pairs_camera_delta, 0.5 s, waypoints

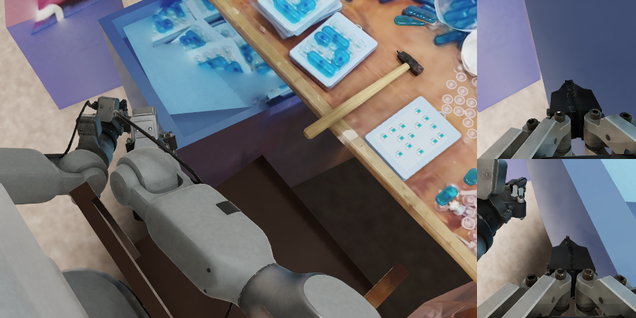R -168 -48 1057, -8 -24 97, 99 -15 5, 0. L -276 -135 1253, 9 -54 84, 99 9 -5, 0. Camera 777, 0 -40 -92

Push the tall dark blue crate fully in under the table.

R: position x=+2 y=+4 z=+7 rotation rx=-0.5 ry=+1.4 rz=+6.4 | L: position x=-15 y=-53 z=+32 rotation rx=+0.0 ry=-2.0 rz=-1.7
